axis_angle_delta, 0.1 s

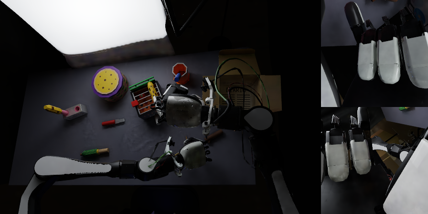R 472 -170 293, 18 42 -89, 9 -91 -41, 89, tips 35 131 69, 39 14 77, 22 73 5, 37 71 -9, 48 71 -25. L 313 -204 41, -33 -8 -94, 23 -97 0, 26, tips 44 -97 70, 44 -44 72, 22 -72 11, 34 -72 -3, 47 -70 -18. Camera 312 -245 867, 22 19 -96, 0 -98 -20

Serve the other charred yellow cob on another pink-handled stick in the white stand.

right position: 0.0 0.0 0.0; gripper: 9.3; thumb: 0.0 0.0 0.0; index: 0.0 0.0 0.0
left position: -0.3 0.5 -1.3; rotation: 0.19 0.34 -0.92 0.6; gripper: 3.2; thumb: 0.0 0.0 0.0; index: 0.0 0.0 0.0
